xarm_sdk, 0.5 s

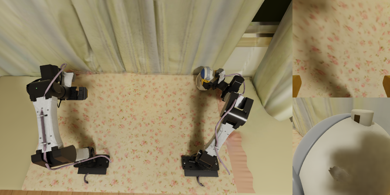R 518 -406 142, 76 64 -11, 65 -76 5, 90. L 273 358 308, 47 1 -88, 2 -100 -1, 94. Camera -138 -31 975, 51 3 -86, 2 -100 -2
right.set_servo_cartesian([518.3, -405.6, 141.9, 156.6, -83.1, 63.8])
right.set_gripper_position(810)
left.set_servo_cartesian([273.3, 357.6, 307.8, -179.6, -28.1, 0.8])
left.set_gripper_position(849)

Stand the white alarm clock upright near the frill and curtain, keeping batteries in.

right.set_servo_cartesian([527.5, -416.3, 161.8, 126.6, -84.1, 96.8])
right.set_gripper_position(641)
left.set_servo_cartesian([273.2, 357.5, 307.9, -179.4, -28.2, 0.7])
left.set_gripper_position(850)
